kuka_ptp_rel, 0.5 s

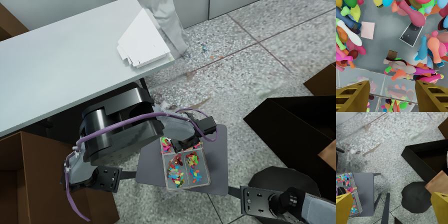R joints -12 77 98 -83 -5 -11, 278 -355 316, 49 -2 -87, 0 -100 2, 93. L joints -61 134 72 -31 0 -92, 176 -9 -111, -2 3 -100, 52 -85 -3, 52. Camera 51 0 561, 37 11 -92, 13 -99 -7

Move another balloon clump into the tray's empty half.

L: PTP_REL {A1 -0.01, A2 1.06, A3 0.03, A4 1.07, A5 0.09, A6 -0.04}
L: GRIP(53.3)
